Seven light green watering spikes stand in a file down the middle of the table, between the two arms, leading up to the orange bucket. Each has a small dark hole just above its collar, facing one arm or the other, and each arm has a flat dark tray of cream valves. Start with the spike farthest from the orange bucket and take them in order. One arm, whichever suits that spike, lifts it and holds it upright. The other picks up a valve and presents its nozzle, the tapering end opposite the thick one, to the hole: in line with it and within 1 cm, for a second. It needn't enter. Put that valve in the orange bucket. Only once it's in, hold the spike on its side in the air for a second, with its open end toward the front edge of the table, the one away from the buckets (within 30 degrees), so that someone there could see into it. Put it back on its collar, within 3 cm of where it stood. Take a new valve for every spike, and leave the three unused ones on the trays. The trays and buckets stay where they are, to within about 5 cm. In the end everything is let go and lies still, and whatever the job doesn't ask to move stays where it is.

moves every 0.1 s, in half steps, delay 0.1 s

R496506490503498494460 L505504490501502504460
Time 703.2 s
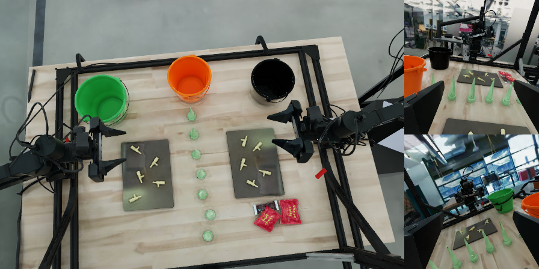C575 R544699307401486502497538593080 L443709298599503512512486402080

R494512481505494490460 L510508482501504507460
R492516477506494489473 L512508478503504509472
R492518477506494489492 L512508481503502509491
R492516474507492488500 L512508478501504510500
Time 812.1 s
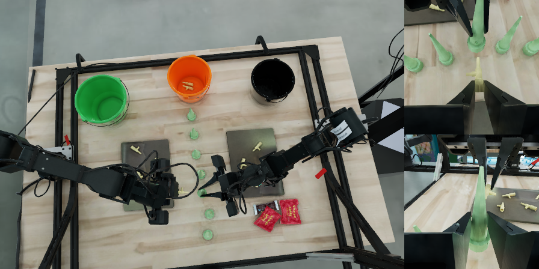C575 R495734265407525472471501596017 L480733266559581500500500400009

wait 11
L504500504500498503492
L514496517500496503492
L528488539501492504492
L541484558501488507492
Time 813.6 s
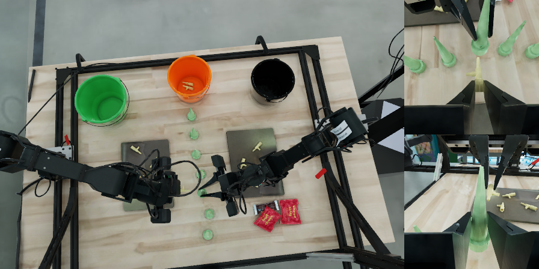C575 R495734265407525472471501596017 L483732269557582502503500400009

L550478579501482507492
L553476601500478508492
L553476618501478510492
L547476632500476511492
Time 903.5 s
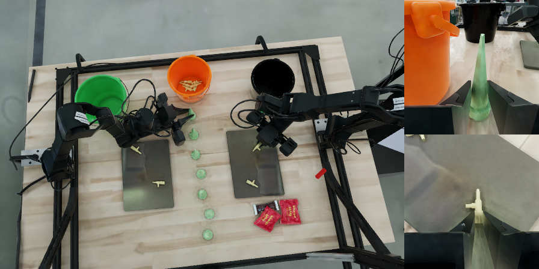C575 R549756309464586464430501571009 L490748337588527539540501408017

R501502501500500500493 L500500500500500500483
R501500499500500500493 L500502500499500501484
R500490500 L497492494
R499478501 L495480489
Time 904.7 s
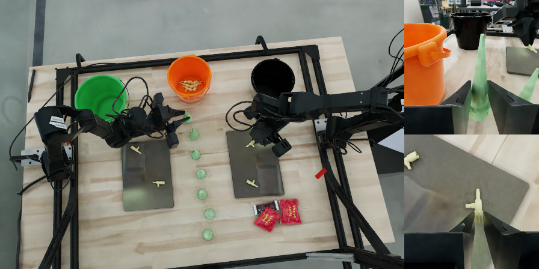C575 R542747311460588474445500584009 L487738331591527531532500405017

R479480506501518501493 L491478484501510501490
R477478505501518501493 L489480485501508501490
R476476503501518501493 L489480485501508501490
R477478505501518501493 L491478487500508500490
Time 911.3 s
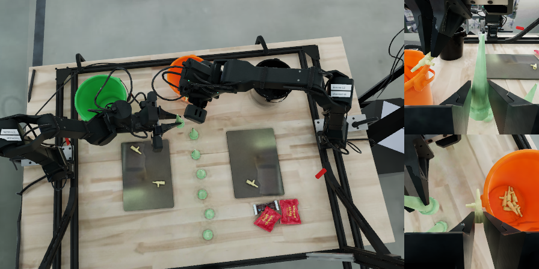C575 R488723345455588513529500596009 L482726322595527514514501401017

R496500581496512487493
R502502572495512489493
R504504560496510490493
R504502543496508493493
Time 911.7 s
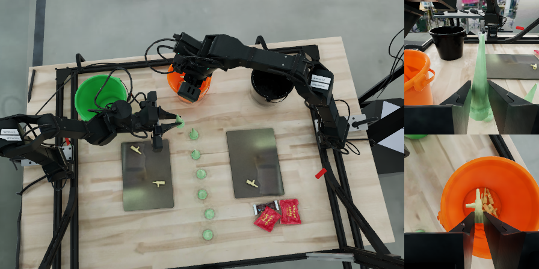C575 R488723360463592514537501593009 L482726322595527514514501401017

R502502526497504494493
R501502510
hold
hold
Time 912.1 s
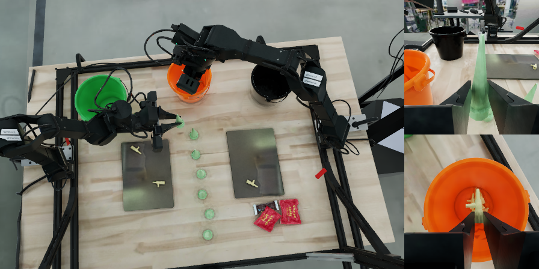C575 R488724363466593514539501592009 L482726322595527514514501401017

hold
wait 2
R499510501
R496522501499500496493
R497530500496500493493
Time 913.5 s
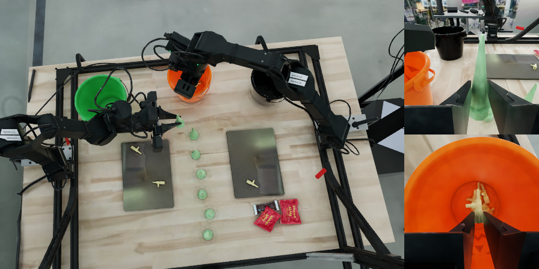C575 R486737363475596509538501592009 L482726322595527514514501401017

R496528501497500494493
R497528503496500493493
R497528500497500491493
R497528500499500493493
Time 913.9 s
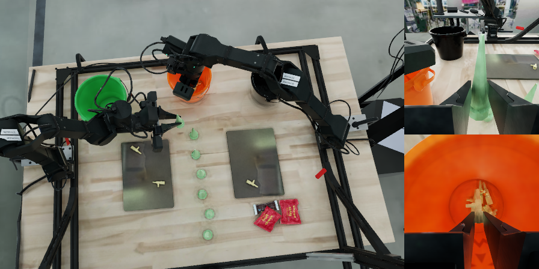C575 R486742363480598507538501592009 L482726322595527514514501401017

R497528500497498494493
R499516501497500497514
R499506501499500499514
R500504500500500500511
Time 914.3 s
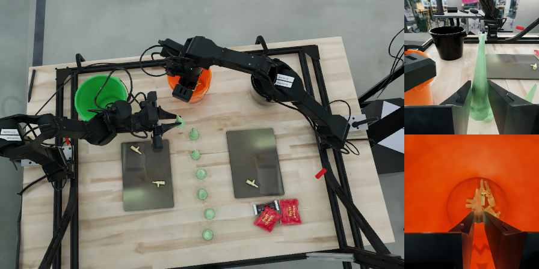C575 R485746364482598506538501593020 L482726322595527514514501401017

hold
R501490499501500501500
R504478499503500503500
R506472497503500506500 L500500500456490494490
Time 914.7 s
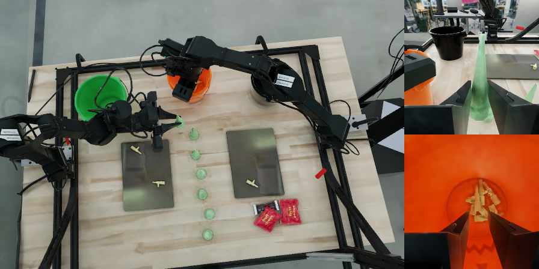C575 R486744363481598506538501593021 L482726322595527514514501401017

R504470499503500509500 L500500500414480487490
R504472499504500507500 L501498501394474484490
R504474499504500507500 L501498501401476485490
R501480499 L501500499432484489490
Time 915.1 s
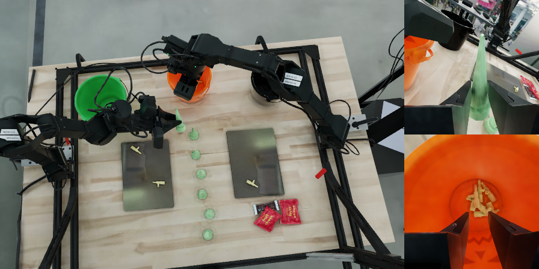C575 R487739363476597509538501593021 L481725323595527514527442423017

R501484499501500504500 L501500499439486491490
R501482499 L500500500437486491490
R503482497501500504500 L500500500430484489490
R501488499 L500498500458490493490
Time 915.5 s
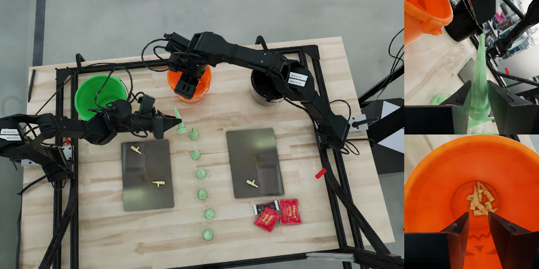C575 R487735363474596510538501593021 L481726324596526513529414459017

R501488499501500504500 L500500500463490496490
R500486500 L500502500456490494490
R501486499503500503500 L500500500448488491490
R501486499 L501500501455488493490
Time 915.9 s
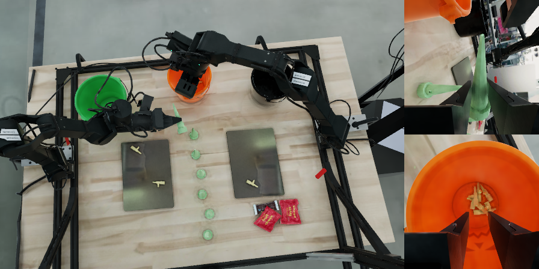C575 R487733363472595510538501593021 L481726324596526513527405488017

R503490500501500501500 L500502500466492496490
R500490500501500504500 L500502500484496498490
R501490499
R501496499
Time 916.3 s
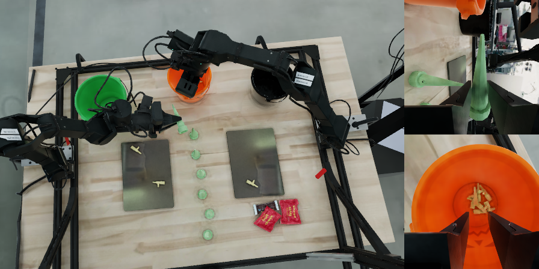C575 R487731363470595511538501593021 L481726324596526513526403503017

R501494499
R501492499501500501500
R500492500
R501494499
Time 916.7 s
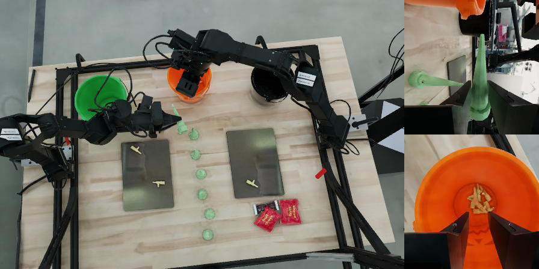C575 R487730363469594512538501593021 L481726324596526513526403503017

R501492499500500503500
R500494500
R500494500
R501492499501500501500
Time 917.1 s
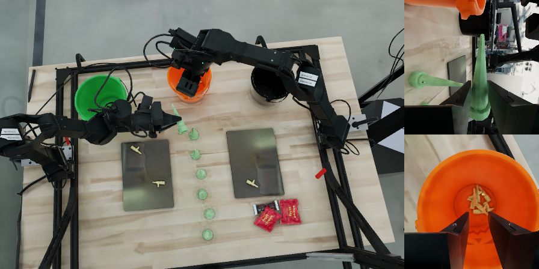C575 R487729363468594512538501593021 L481726324596526513526403503017

R501494499
R501494499501500504500
R501492499
R501494499
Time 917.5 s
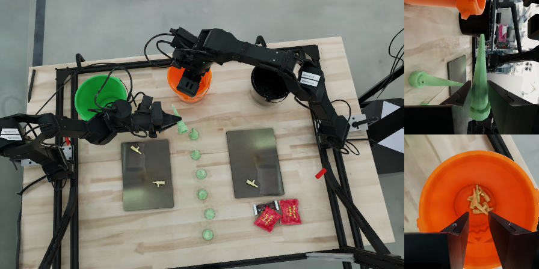C575 R488727363467593513538501593021 L481726324596526513526403503017

R499496499
R499498499
hold
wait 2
R503498500500500500519 L500500500542510507490
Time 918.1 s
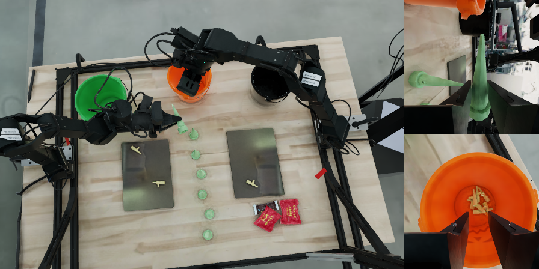C575 R488727363467593513538501593021 L481726324596526513526403503017

R504494499500500500519 L500498500586520513490
R506494497500500500512 L501500499608526516490
R506494497 L501498499608528516490
R506494497 L500498500608526516490
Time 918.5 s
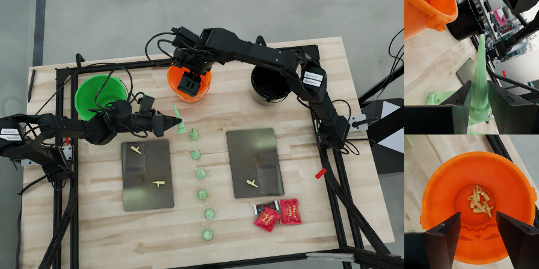C575 R489726362467593513538501593039 L481726323595527514529426440017

R503494497 L500500500608526516490
R504494499 L500500500608526516490
R504494499 L500498500608526516490
R506492497 L503508506565512511490
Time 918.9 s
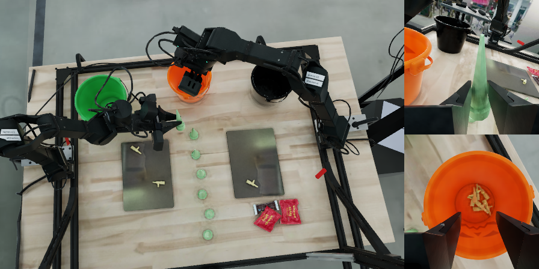C575 R489725362466593513538501593039 L482726323595527514517491402017

R506494497 L507518510521498502490
R506494497 L509522516497490500490
R504494499 L509522516500490500490
R504494499 L511522515500490500490
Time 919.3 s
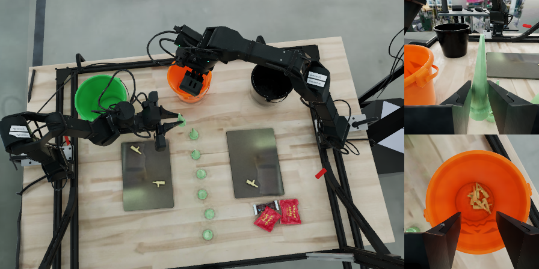C575 R490723361466593513538501593039 L483730325594527519520501402017

R506494497 L509524513499492499490
R506494497 L511520515499492499490
R506494497 L509520516500490500490
R506494497 L508520517500490500490
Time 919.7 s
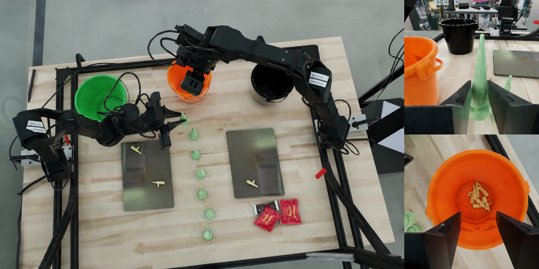C575 R491722361466593513538501593039 L485734328593527525526501403017

R506494497 L508522514500490500490
R504494499 L509522513499490499490
R504494499 L509522516499490499490
R506494497 L509522516500490500490
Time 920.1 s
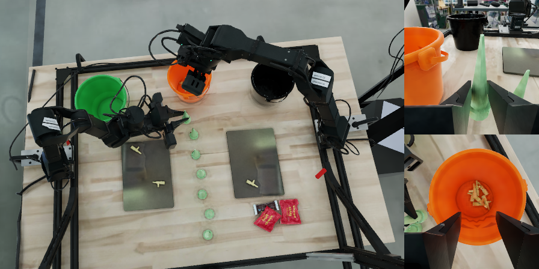C575 R492721361466593513538501593039 L487739331591527532533501405017

R506494497 L509522516500490500490
R506494497 L509522516500490500490
R506494497 L508522514499490499490
R504494499 L508524514500494500490
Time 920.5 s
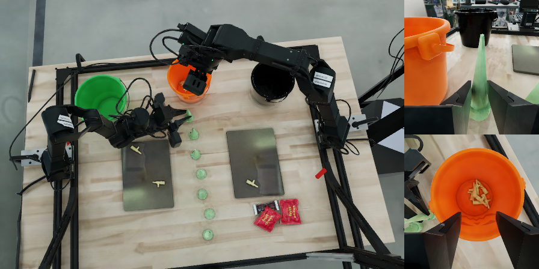C575 R493719360466593513538501593039 L488743334589527538539501408017

R504496499 L509522513
R506494497 L507518510
R506494497 L505512506
R504494499 L504508504
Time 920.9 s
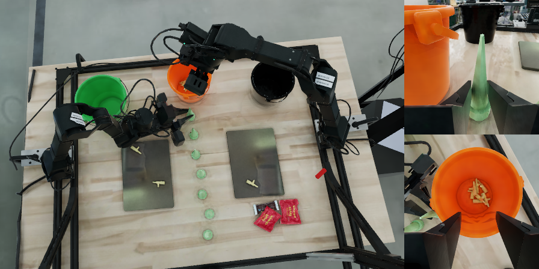C575 R494718360466593513538501593039 L490747336588527539540501408017

R504494499 L503504503
R506494497
R506492497 L501502501
R506492497 L501500501500500500524
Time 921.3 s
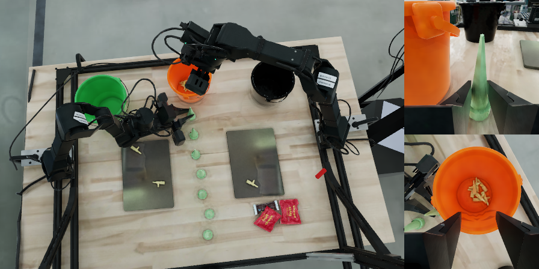C575 R495717359466593513538501593039 L490748337588527539540501408017

R504492499 L500500500500500500524
R504494499 L500502500500500500519
R504494499
R504494499 L492494497
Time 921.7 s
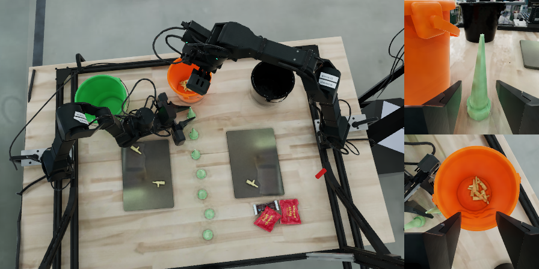C575 R496715359466593513538501593039 L490748337588527539540501408038

R506494497 L485488492
R504496499 L488490493
R503496500 L487490495
R503496500 L486488494
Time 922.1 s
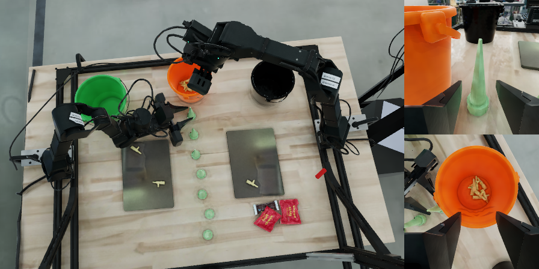C575 R497714359466593513538501593039 L487746336588527539540501408038

R503496497 L486488494
R503496497 L487490495
R503498497 L487492495
R503496500 L489492494
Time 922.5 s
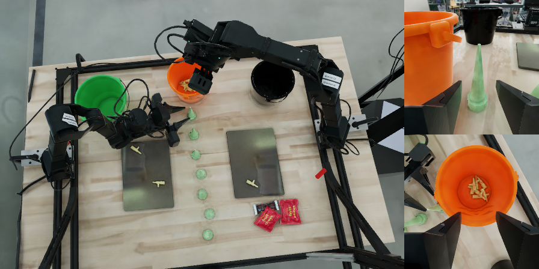C575 R497714359466593513538501593039 L485744335588527539540501408038

R503498500 L489494494
R501496499 L490492495
L492494497
R501496499 L492496497
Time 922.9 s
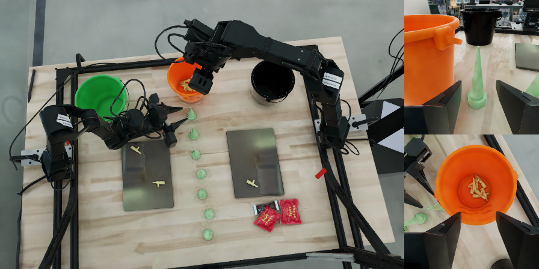C575 R498713358466593513538501593039 L483742334588527539540501408038

L492496497
R501498499 L492494497
R501498499 L493494496
R501498499 L493494496
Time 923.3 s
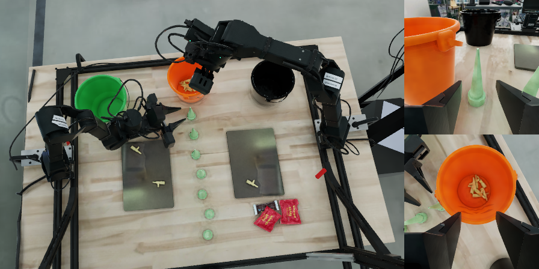C575 R498713358466593513538501593039 L482741333588527539540501408038

R501496499 L492496497
L492494497
R501498499 L493496498
R501498499 L494496497
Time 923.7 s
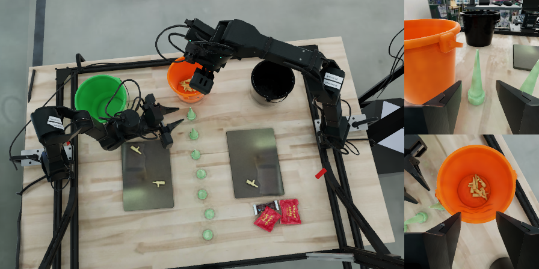C575 R498712358466593513538501593039 L480740333588527539540501408038

R501498499 L492496497
L494498497
hold
hold
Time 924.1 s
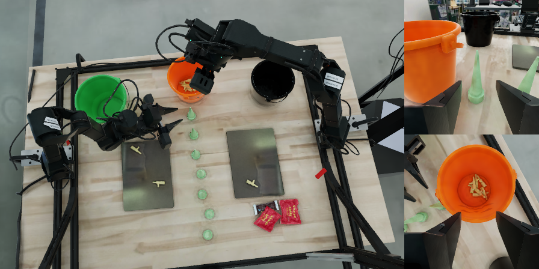C575 R498712358466593513538501593039 L479739332588527539540501408038

hold
hold
hold
hold
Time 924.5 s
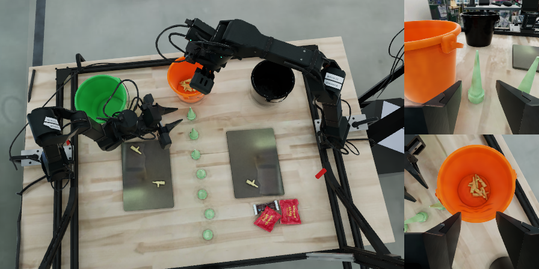C575 R498712358466593513538501593039 L479739332588527539540501408038

hold
hold
hold
hold
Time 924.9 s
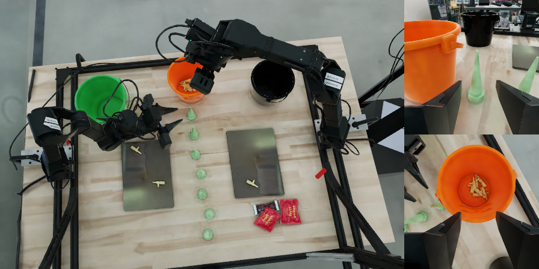C575 R498712358466593513538501593039 L479739332588527539540501408038

hold
hold
hold
hold
